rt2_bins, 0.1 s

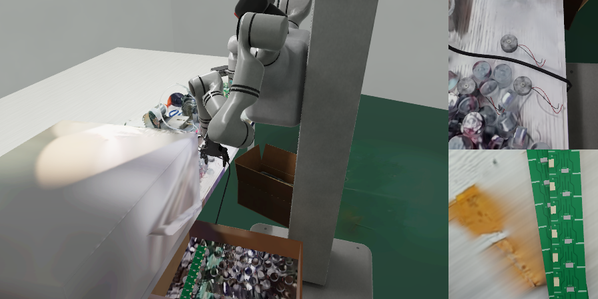R 235 -340 21, 0 0 -100, -53 -85 0, 30. L 159 121 60, 1 -31 -95, -100 -5 0, 59. Camera -219 1145 721, 28 -83 -49, -95 -32 0

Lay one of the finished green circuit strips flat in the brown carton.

0 128 128 131 128 128 128 255 128 128 128 128 128 128 26
